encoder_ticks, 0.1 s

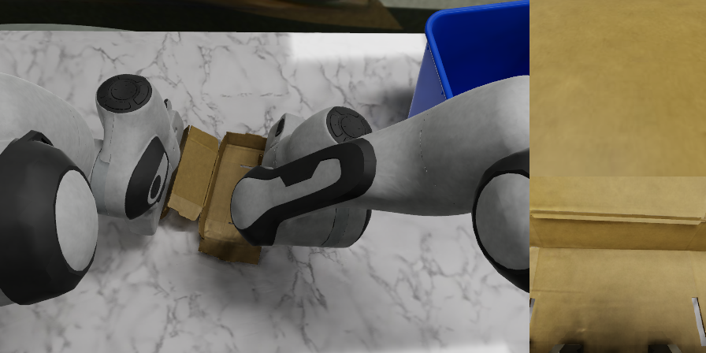R joints -10 45 34 -126 8 176 -29, 513 50 15, 8 43 -90, 98 -18 0, 36. L joints 13 34 -13 -129 16 160 133, 523 204 14, -1 -3 -100, -98 18 1, 0. Camera 91 36 958, 43 0 -90, 0 -100 0
1939,2560,2429,619,2142,4054,1714,36,2199,2431,1900,582,2225,3873,3562,0

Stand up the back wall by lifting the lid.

1942,2570,2425,622,2141,4060,1712,36,2236,2383,1879,546,2214,3860,3586,0
